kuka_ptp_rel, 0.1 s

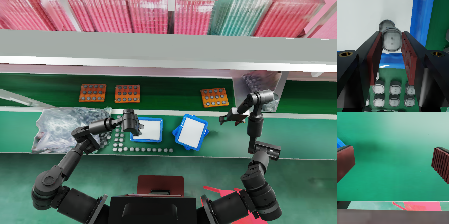R joints -70 61 127 -111 44 143 15, 440 -441 138, -1 0 -100, -2 -100 0, 86. L joints 29 85 -49 -89 -55 113 7, 392 149 65, 0 1 -100, -100 -2 0, 22. Camera 47 -41 1286, 38 -1 -93, 2 -100 2

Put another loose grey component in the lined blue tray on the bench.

L: PTP_REL {A1 0.36, A2 0.99, A3 1.18, A4 1.70, A5 0.98, A6 -2.24, A7 0.43}
L: GRIP(15.1)
